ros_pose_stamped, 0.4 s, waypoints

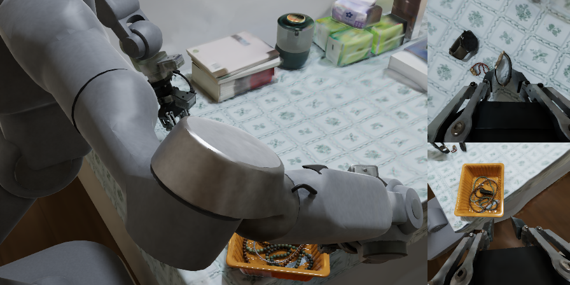R 390 -403 173, 25 43 -87, 87 -50 1, 40. L 366 162 41, 21 -37 -91, -86 -50 0, 36. Camera -126 -854 957, 38 67 -63, 87 -49 0
right_pose: {position: {x: 0.3902, y: -0.4025, z: 0.1732}, orientation: {x: -0.835, y: -0.486, z: -0.226, w: 0.127}}
right_gripper: {position: 0.0403}
left_pose: {position: {x: 0.3655, y: 0.1617, z: 0.0413}, orientation: {x: 0.846, y: -0.487, z: 0.187, w: 0.110}}
left_gripper: {position: 0.0357}

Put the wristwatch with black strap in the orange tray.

right_pose: {position: {x: 0.3902, y: -0.4024, z: 0.1732}, orientation: {x: -0.834, y: -0.487, z: -0.225, w: 0.127}}
right_gripper: {position: 0.0404}
left_pose: {position: {x: 0.3744, y: 0.0314, z: 0.1136}, orientation: {x: 0.837, y: -0.479, z: 0.215, w: 0.151}}
left_gripper: {position: 0.0000}
